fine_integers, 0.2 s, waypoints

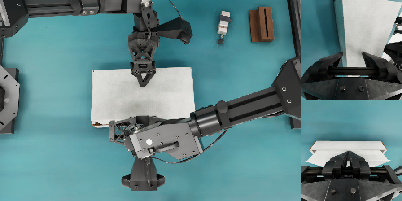R -81 22 75, 26 0 -96, -1 100 0, 0. L 58 21 59, -54 -1 -84, -84 -2 54, 63. Camera -166 4 766, 21 0 -98, -2 -100 0
-8118,2189,7468,-92,28754,24,0,5788,2149,5873,19182,-18748,-5587,6335

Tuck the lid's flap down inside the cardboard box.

-8012,2214,7511,-45,28711,15,6352,5651,2091,5355,19521,-19142,-5029,6355
